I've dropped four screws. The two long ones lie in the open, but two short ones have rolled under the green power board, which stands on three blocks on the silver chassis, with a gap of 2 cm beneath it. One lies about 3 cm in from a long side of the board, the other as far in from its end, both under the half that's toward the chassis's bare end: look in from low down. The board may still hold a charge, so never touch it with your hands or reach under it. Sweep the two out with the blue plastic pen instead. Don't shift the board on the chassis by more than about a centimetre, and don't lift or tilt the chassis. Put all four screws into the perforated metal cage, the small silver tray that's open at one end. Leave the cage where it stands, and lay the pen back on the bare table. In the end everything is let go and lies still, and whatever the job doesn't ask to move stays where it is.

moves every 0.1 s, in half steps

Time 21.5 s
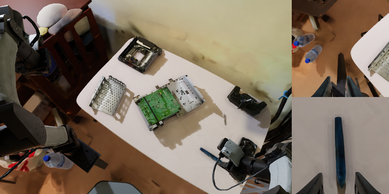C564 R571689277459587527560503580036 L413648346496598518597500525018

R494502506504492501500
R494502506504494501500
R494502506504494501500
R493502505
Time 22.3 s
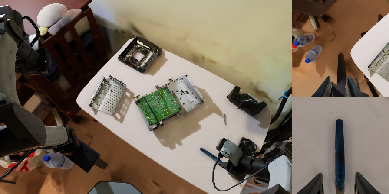C564 R571689277459587527557502582036 L413648346496598518597500525018

hold
hold
hold
R502512499
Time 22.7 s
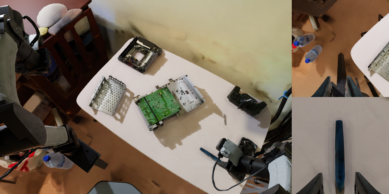C564 R571690277458587528557501582036 L413648346496598518597500525018

R504522499
R503526497
R501516496
R503512497
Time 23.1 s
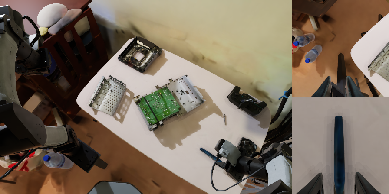C564 R571693277458586528557502582036 L413648346496598518597500525018

R505512496
R505516496
R504518494
R505518496
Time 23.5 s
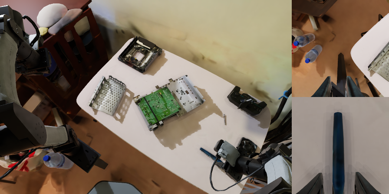C564 R571695278458586528557501582036 L413648346496598518597500525018

R505512496
R505504496
R505500496
R505500496
R505500496
R505500496
R503500497
R503500497
R503500497
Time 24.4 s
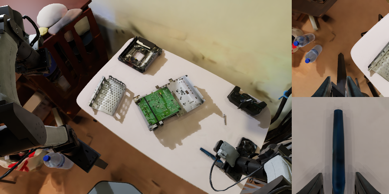C564 R571697277458586528557501582036 L413648346496598518597500525018

hold
hold
hold
hold
R502500499498500501464
